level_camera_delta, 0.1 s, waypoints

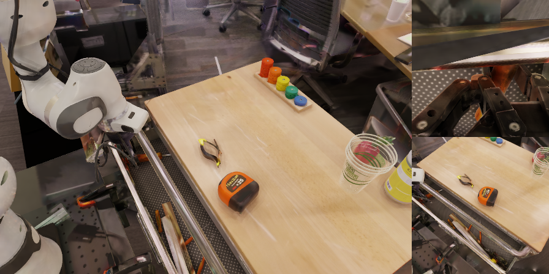R -216 699 546, 9 100 3, -44 1 90, 34. Camera 595, 0 74 67, 100 0 0

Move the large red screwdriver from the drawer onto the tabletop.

R503502496500501500466
